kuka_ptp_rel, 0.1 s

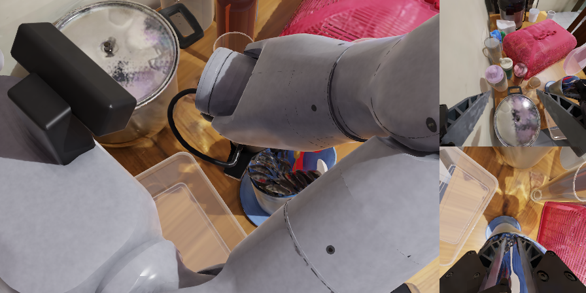R joints 40 -78 -46 -128 84 38 0, 296 -10 168, 26 9 -96, 91 32 27, 19. L joints 62 49 -73 -124 -130 47 -8, 353 293 419, 54 -17 -82, -27 -96 2, 83. Camera -38 -258 971, 33 32 -89, 70 -72 0

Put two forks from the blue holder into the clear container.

R: PTP_REL {A1 0.39, A2 -0.42, A3 -0.43, A4 0.03, A5 0.44, A6 -0.73, A7 0.01}
R: GRIP(2.2)
